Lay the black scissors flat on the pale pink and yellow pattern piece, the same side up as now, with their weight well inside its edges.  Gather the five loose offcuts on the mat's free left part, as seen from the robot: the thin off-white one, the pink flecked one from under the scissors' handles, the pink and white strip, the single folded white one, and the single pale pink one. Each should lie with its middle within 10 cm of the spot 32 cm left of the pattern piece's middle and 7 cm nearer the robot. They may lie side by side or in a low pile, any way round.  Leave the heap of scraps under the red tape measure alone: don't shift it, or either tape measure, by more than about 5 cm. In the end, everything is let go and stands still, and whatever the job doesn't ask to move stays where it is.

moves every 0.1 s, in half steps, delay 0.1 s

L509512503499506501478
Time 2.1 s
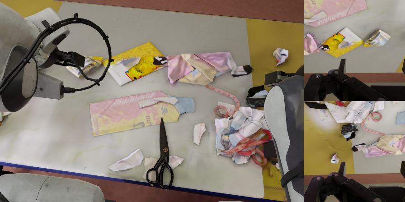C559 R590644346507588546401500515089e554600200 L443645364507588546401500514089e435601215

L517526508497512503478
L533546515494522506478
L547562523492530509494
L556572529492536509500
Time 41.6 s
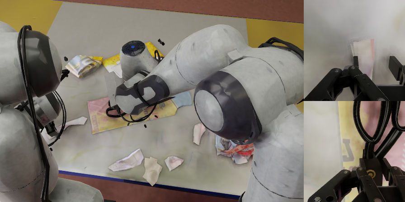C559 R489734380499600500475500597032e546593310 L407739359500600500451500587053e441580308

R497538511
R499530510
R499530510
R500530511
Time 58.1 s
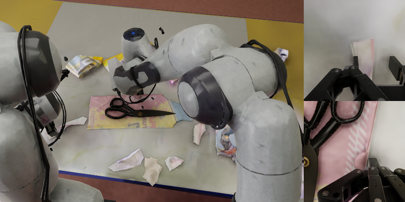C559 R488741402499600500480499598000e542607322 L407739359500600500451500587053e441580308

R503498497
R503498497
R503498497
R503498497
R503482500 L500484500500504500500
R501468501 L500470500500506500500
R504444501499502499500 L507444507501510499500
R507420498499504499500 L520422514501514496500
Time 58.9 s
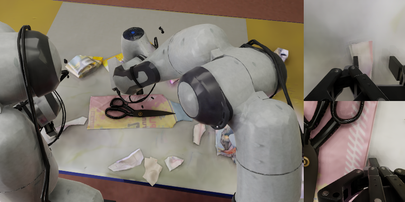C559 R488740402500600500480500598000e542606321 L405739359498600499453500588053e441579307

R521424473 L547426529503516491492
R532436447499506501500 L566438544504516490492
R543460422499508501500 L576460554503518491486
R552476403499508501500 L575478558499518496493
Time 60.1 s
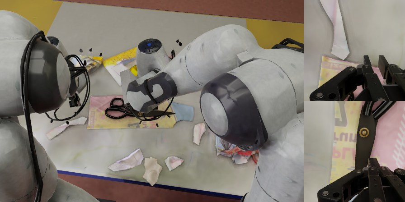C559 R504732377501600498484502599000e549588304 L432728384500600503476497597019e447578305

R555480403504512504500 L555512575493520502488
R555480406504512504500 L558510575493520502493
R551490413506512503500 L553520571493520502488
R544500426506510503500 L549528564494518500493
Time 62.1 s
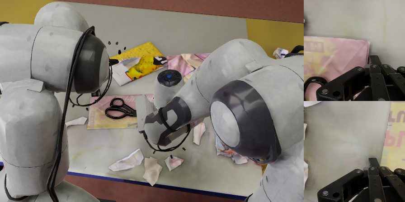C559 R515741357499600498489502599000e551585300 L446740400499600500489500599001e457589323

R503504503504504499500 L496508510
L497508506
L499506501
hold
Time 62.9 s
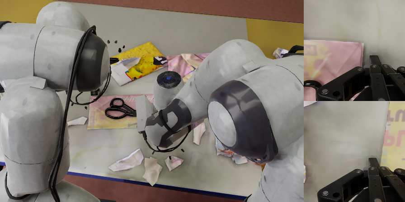C559 R515742358500600499491501600000e550585300 L445741402500600501491499600001e457590324

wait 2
R501498501 L501500493
R504496504500498500500 L501498490
R507496510500496500500 L501498482497496500500
R513496515500494500500 L500498475497494500500
R517496520500492500500 L501498467497492500500
R520496525500490500500 L501498459497490500500
R522496529500488500500 L499498452497490500500
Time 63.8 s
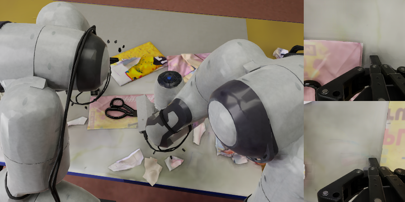C559 R516742358500600500490500600000e551585300 L445741402500600501490499599001e457590324

R520496531500488500500 L499498446497490500500
R515496525500490500500 L499498446497490500500
R513498524500492500500 L501498445497490500500
R513500524500492500500 L501498445499490501500
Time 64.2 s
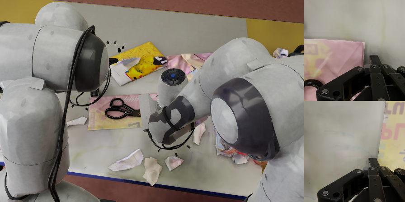C559 R518741361500600500487500599000e552585300 L445741400500600500488500599001e457590324

R513500524499492499500 L501498448499490501500
R513500524497490500500 L501498448499490501500
R513502524497490500500 L502498446499490501500
R512502520497492500500 L502498452499492501500
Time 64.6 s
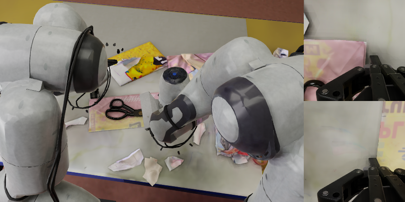C559 R519741363500600501485499599000e552585301 L445741398500600500486500599001e456589323

R507504515497494500500 L502498455499492501500
R503504511497494500500 L504498459499494501500
R502504510497494500500 L504498462499494501500
R502504510497494500500 L505498463
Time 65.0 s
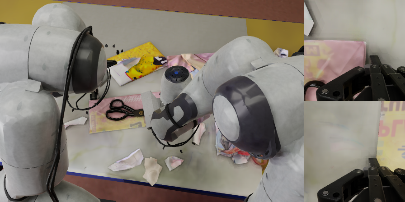C559 R520740363500600501484499599000e553585301 L445741396500600500484500599001e456588322

R502504510497496500500 L504498465
R500504508 L504498465
R500504506 L504498465
R497504503 L504498465
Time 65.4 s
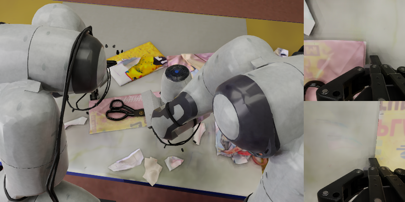C559 R521741365500600501482499598000e553585301 L445741396500600500484500599001e456588322

R496504499 L504498470
R494504497 L505498474
R500500500 L500500500500500500500
hold
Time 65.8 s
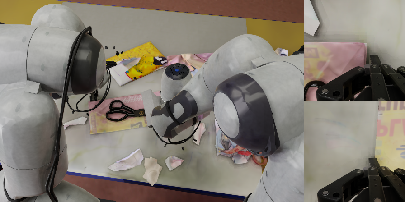C559 R521741365500600500482500598000e553586302 L445741395500600500483500599001e456588321

hold
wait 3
R501492496 L497492509
R503486491 L496484516
R501466490 L497458517500496500500
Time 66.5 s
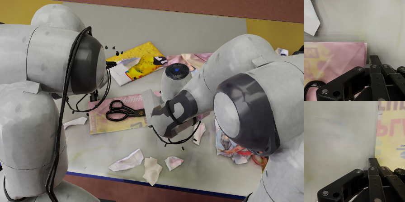C559 R521741365500600500482500598000e553585302 L445741394500600500483500599001e456587321

R503444489 L497430517500494500500
R507424490 L516416501500490500540
R511406491 L535408484501490499540
R530402492504500499514 L557422464501490499540
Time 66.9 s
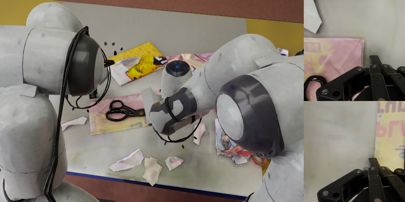C559 R520738365499600498482501598000e554584300 L445736395500600499479501598007e455586318

R545404491504500499505 L570440445503492500540
R561416486504500499510 L572456434503492500540
R570428482 L571466432503494500540
R576440479504502499509 L568468438503494500528
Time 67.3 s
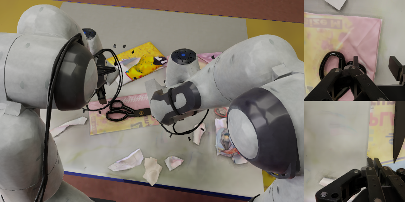C559 R525728367499600499481501598009e556580292 L455730388500600498475502597059e455581309

R577444478504502499505 L568468444506492500516
R579448479504502499510 L570468448507492498500
R577448480504502499506 L571466449507492498500
R577446480504504499510 L573466448508494497500
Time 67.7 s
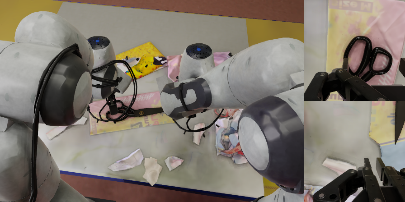C559 R536722368500600499481501598021e559577286 L466729377499600496470503595081e454578302

R575446480503504500506 L574466449508494497500
R575446480503502500510 L576468448508494497500
R575446480503502500506 L576468448508494497500
R573448479504502499510 L576470448508494497500
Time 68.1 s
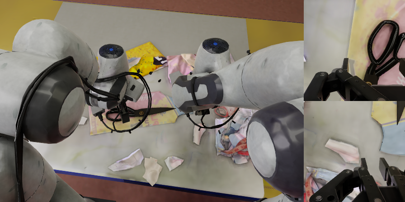C559 R547718368500600498481502598031e561576281 L477728367499600496467503594081e453576297

R572448480506502500506 L576472448508494497500
R570448479504502501510 L573472448508494497500
R570448479504502501506 L573474448508494497500
R568448479504502501510 L573474448508492497500
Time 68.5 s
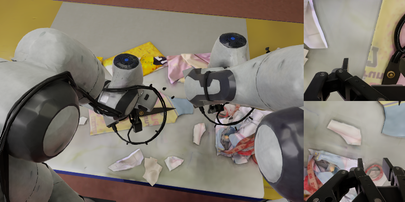C559 R556714369501600498481502598039e563575278 L486727359499600497464503593081e453575293

R566448481504504501506 L574476446508492497500
R565448482504504501510 L574478446508492497500
R565448482504502501506 L574480446508492497500
R565448485504502501511 L573482448507492496500
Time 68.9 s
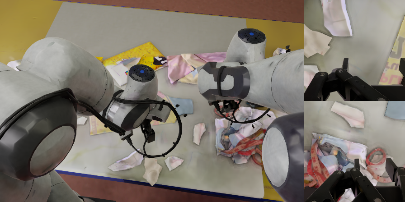C559 R568710368501600498481502598052e564574274 L498727348498600497459502591081e454575289

R565446488504502501506 L571486447507492496500
R565446490504502501510 L571488444507492496500
R564446492504502501505 L573492442507490496500
R565446493503502500510 L574494441507490496500
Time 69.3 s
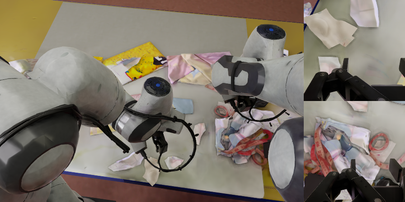C559 R578705368500600499481501598062e566574271 L507728338497600497455501590081e456575287

R565448493503502500506 L574498441506490494500
R565448493503502500511 L571510444506492494500
R565448493503500500506 L570522448504490496500
R566448492503500500510 L555542464503492494500
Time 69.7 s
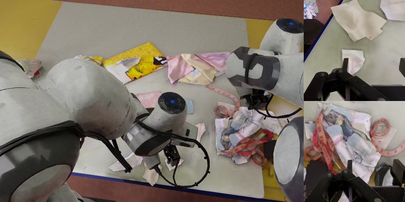C559 R587702369500600498482501598071e567574270 L514729329498600499452500588081e459575286

R566448492504500499505 L542558480501496496500
R564448492504502499510 L530562495
R555452492504502499506 L524558504
R545456491503500497506 L524546510
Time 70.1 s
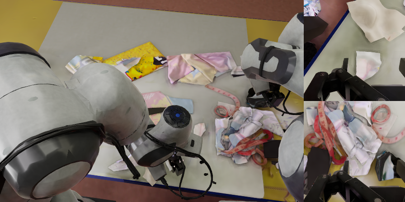C559 R597698370499600499482501598081e568574270 L518736324499600499451500587081e465577289

R530464490 L527528512
R524466490501500499505 L527516515
R522470488501500499505 L527508515
R524470487501500499505 L524504515
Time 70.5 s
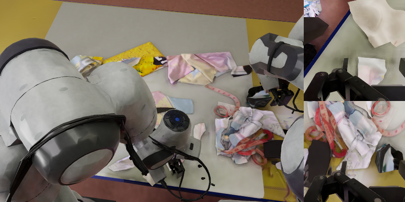C559 R601695370499600499482501598088e569574270 L518741324499600498450501587081e470579293

R525470488 L524504515
R524472490 L523504514
R522472491 L523506514
R520474491 L523506514
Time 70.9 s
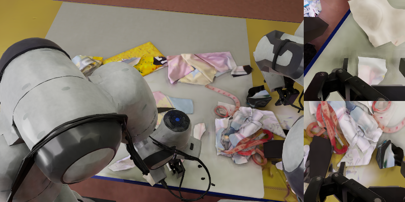C559 R604693370499600499482501598089e569574270 L518741324499600498450501587081e471579294

R515476490 L523506514
R511480491 L523504514
R507482490 L524504515
R507482490 L524502515
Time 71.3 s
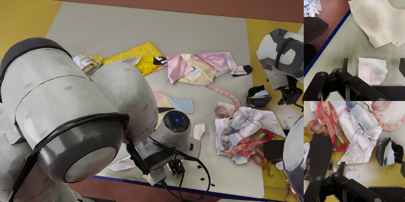C559 R606693370499600499482500598089e569574270 L518742324499600498450501587081e471580294

R507482490 L524502515
R507482490 L519502512
R504482490 L513504507
R501484490 L506502503
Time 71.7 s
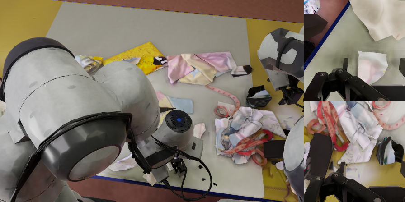C559 R607692370499600499482500598089e569574269 L521742325500600500450500587081e472580295

R498488493
R497494494
R496500496
R496506496
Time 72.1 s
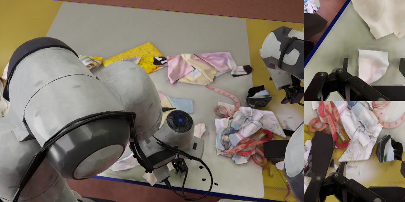C559 R607690369499600500482500598089e569573267 L521742326500600500450500587081e473580295

R496508496
R497506497
hold
hold
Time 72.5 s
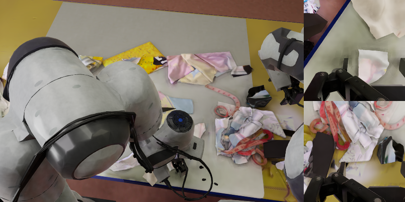C559 R606691368499600499481501598089e569573267 L521742326500600500450500587081e473580295

hold
hold
hold
hold
hold
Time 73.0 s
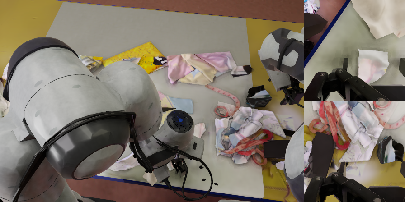C559 R606690369500600500482500598089e569573267 L521742326500600500450500587081e473580295

hold
L497498500500500500460
L497498500500500500460
L497498500500500500460
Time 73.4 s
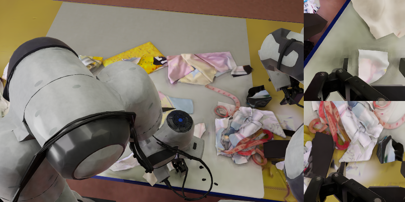C559 R606690369500600500482500598089e569573267 L521742326500600500450500587072e473580295

L497498500500500500460
L497500497500500500460
L497502497500500500460
L497500497500500500460
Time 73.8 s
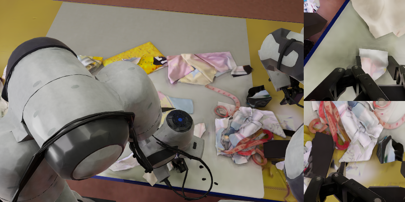C559 R606690369500600500482500598089e569573267 L521742326500600500450500587045e473580295

L497502497500500500460
hold
hold
L499486499
L499470499
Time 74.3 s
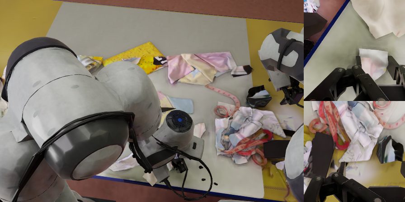C559 R606690369500600500482500598089e569573267 L521742326500600500450500587045e472580295

L492444506
L485420513
L468416527
L451420542
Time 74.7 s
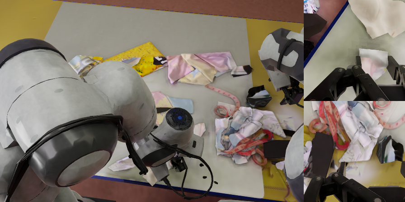C559 R606690369500600500482500598089e569573267 L519736327499600500450499586045e466578291

L436440552
L427458558
L426472559
L427478561
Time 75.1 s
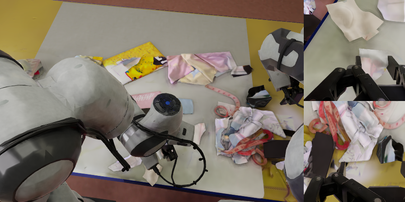C559 R606690369500600500482500598089e569573267 L509729334500600501449499586045e457575286

L430480561
L432478562
L430476561
L429476562497502500490
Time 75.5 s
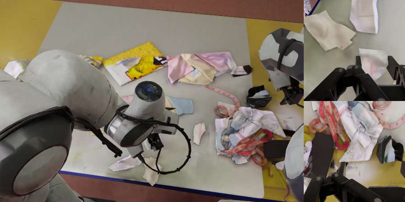C559 R606690369500600500482500598089e569573267 L498728343500600500449500586045e453574286

L425476561
L422476561
L420478559
L419478558
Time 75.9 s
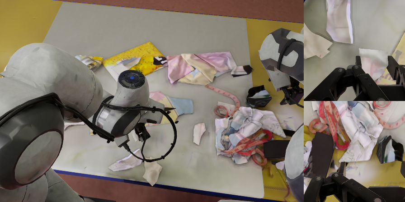C559 R606690369500600500482500598089e569573267 L489727349500600500448500585045e450574287

L417480554
L415480551
L412480548
L409482545
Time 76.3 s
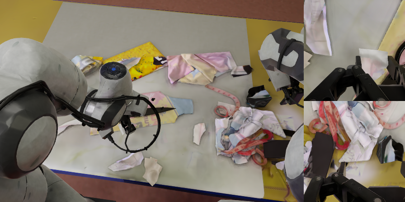C559 R606690369500600500482500598089e569573267 L475727356500600500448500585045e446574287

L409482543
L406482540
L406484537500502500490
L403484534
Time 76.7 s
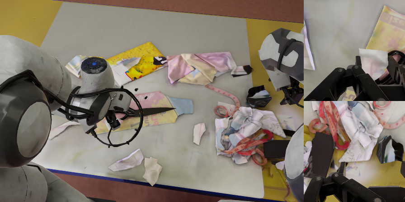C559 R606690369500600500482500598089e569573267 L463727359500600500448500585045e444574287

L403486531
L401486530
L400488529
L399490527
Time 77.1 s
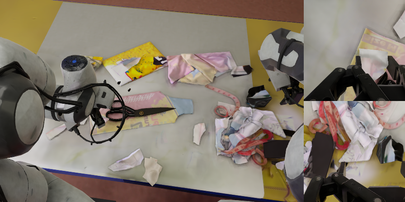C559 R606690369500600500482500598089e569573267 L450727361500600499447501585045e441574287

L396492524
L394494523
L393496522
L390498522
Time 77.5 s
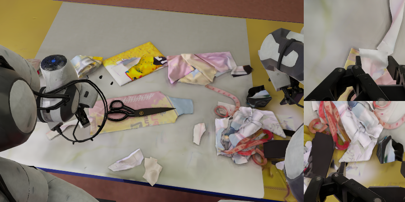C559 R606690369500600500482500598089e569573267 L437727361501600500447501585045e438574286

L387500522
L386504523
L383508523
L382510525
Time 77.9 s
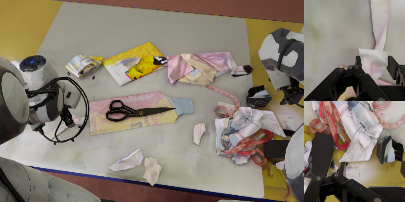C559 R606690369500600500482500598089e569573267 L423726361502600501448500585045e436574287

L380516523
L383518523
L403518523497502506490
L418528524499502507490
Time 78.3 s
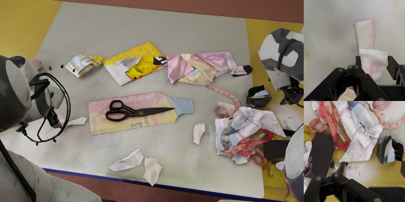C559 R606690369500600500482500598089e569573267 L410728361503600500448501585045e436575291

L432534524499502507490
L440538522499502507490
L447532521499502507490
L457532522499504507490
